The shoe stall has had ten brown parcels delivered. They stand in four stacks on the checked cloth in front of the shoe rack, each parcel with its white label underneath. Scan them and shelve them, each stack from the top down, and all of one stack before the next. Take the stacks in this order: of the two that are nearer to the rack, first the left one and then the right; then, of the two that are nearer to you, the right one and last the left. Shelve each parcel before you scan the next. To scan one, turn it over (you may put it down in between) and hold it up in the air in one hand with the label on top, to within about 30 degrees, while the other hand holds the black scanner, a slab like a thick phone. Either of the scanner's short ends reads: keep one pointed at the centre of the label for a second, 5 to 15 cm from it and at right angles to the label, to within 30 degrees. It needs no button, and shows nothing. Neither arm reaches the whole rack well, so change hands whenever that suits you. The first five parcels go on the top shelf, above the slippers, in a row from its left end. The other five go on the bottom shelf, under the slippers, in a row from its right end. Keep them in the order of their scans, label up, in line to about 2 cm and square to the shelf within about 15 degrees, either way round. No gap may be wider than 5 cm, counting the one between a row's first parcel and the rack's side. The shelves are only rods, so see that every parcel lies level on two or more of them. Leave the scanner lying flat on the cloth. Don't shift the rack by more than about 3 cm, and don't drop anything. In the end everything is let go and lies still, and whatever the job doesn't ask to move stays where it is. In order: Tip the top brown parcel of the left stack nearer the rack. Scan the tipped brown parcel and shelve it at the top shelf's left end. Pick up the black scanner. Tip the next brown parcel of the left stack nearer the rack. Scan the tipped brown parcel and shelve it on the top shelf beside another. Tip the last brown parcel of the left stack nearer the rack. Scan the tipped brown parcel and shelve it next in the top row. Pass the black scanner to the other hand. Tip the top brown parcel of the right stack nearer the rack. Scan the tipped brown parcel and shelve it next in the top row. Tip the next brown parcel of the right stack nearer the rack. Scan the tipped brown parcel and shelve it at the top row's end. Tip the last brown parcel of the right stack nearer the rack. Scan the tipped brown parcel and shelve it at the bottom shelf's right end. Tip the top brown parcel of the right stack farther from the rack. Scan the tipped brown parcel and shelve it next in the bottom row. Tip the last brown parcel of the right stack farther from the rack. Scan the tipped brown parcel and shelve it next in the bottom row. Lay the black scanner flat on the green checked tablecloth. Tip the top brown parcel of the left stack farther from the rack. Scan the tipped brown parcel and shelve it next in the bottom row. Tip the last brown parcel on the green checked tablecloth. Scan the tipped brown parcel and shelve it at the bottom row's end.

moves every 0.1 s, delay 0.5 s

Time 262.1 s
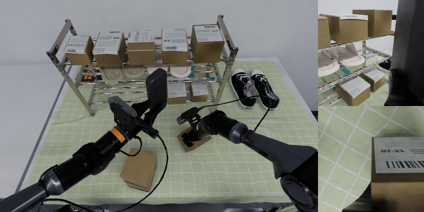C555 R530673333485596524585500552077 L495607329569498573573500431024

R495461524530504518490 L533492513499504499490
R493462525525503516490 L530494511499504499490
R494461527525503515490 L532496511498504499490
R495460529525504515490 L536497511497504499490
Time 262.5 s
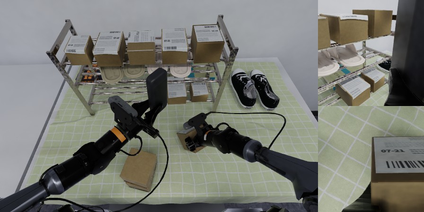C555 R531672332473585545586500552077 L496606330569498573573500431024

R495460528524504515490 L535497510498504499490
R497459526524504515490 L537499510498505499490
R499459525525504515490 L539500510498505499490
R500460523524504514490 L536501509497504499490
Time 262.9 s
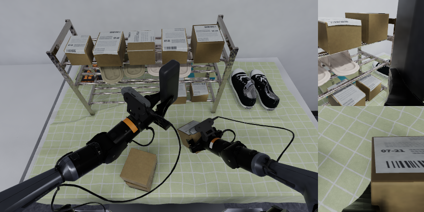C555 R532669333466573560586499550077 L505604335571498570570498429024

R500458520524504514490 L535502506498504500490
R501457518523504513490 L532502504498504500490
R503458516522504512490 L528502503499504499490
R503460516520504511490 L523501502499503499490
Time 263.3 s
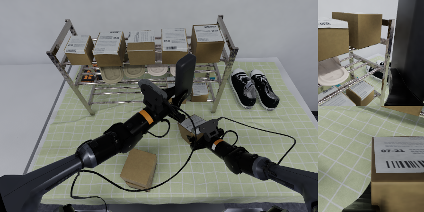C555 R533665337462559571588498548077 L518604340574498567567496426024

R505459514520504511490 L518500500
R505459512520504511490 L514499499
R506459511520504511490 L512499498500502499490
R505460511519504510490 L509499498
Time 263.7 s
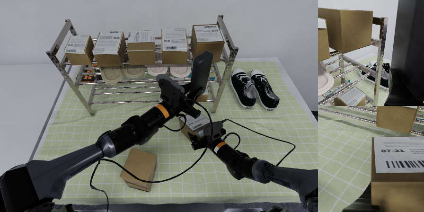C555 R533661338459545579588498547077 L529605343577500564564495423024

R505462511517504510490 L508499498
R505463510517503509490 L506497497
R506463509516504509490 L504496496
R506464509516504509490 L502496496
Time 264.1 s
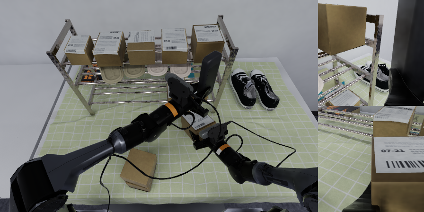C555 R535658338458535584589498545077 L534606344578500563563494422024

R504466509514503508490 L502496496
R503468510513503507490 L502496496
R503470510511503506490 L502496496
R503471510511503506490 L501497497
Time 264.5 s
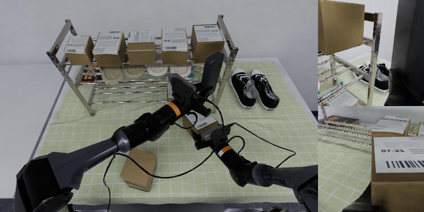C555 R536655338458527587590498544077 L535607344578500563563493422024

R503472510511503506490 L500497498
R503471510511503506490 L499498499
R502474509510502505490 L499498499
R501480507507502504490 L499498499
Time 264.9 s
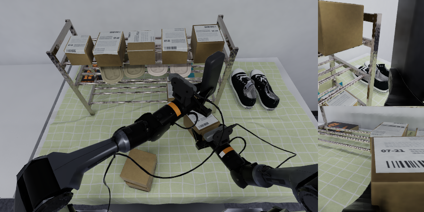C555 R537653338458524587590498544077 L536607344578500562562493422024

R500486504505501502490 L499498499
R500492502503500501490 L499498499
R499496500
hold
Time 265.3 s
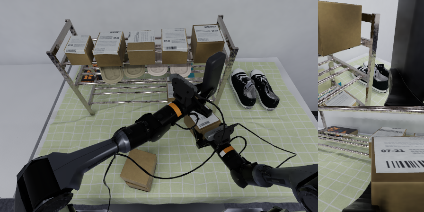C555 R537650339459519589591498542077 L536607343578500562562493422024

hold
hold
hold
hold
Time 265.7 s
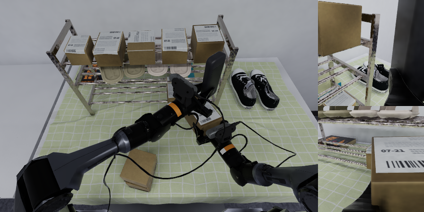C555 R538647340460514590591499541077 L536606343578500562562493422024

R493501504 L492499500
R488501509499499499490 L484496500500498501490
R477503515 L471493499500496501490
R469508519497498497490 L462492499500495501490
R468511518496499496490 L459493500500494501490
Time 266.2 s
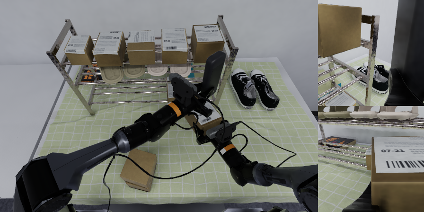C555 R537646340459514590591499541077 L536606343578499562562493422024

R467512516496498495490 L458494499500494501490
R464513514496498495490 L457496497500494501490
R462514513496498496490 L456498495500494501490
R473512509496499497490 L469500497500495501490
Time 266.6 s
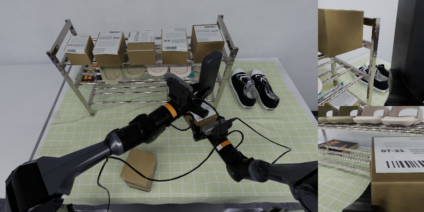C555 R531645345458512590590499543077 L529603341577499564563494423024

R473513506496499497490 L469502496501495502490
R468513505495498497490 L465504495501495502490
R462514506495498497490 L459505492500494502490
R471512503496498497490 L470504495499495501490
